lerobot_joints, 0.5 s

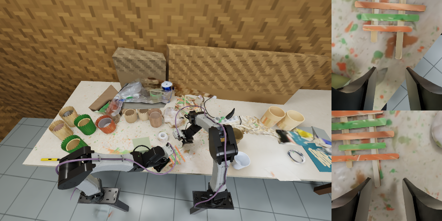R joints 13 114 80 -65 -40 -109, 311 -149 62, -27 59 -76, 88 47 6, 43. L joints -65 92 46 -1 -8 -7, 179 -29 59, 41 -55 -73, -81 -58 -2, 41. Camera -126 -51 903, 65 1 -76, 3 -100 1
{"right_j1.pos": 13.4, "right_j2.pos": 114.1, "right_j3.pos": 80.2, "right_j4.pos": -65.5, "right_j5.pos": -39.8, "right_j6.pos": -109.2, "right_grip.pos": 49, "left_j1.pos": -64.9, "left_j2.pos": 92.4, "left_j3.pos": 46.2, "left_j4.pos": -1.2, "left_j5.pos": -7.7, "left_j6.pos": -7.1, "left_grip.pos": 47}

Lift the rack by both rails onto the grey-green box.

{"right_j1.pos": 12.7, "right_j2.pos": 115.9, "right_j3.pos": 82.5, "right_j4.pos": -73.1, "right_j5.pos": -39.0, "right_j6.pos": -114.5, "right_grip.pos": 44, "left_j1.pos": -65.4, "left_j2.pos": 96.4, "left_j3.pos": 49.0, "left_j4.pos": 4.5, "left_j5.pos": -5.4, "left_j6.pos": -4.7, "left_grip.pos": 47}
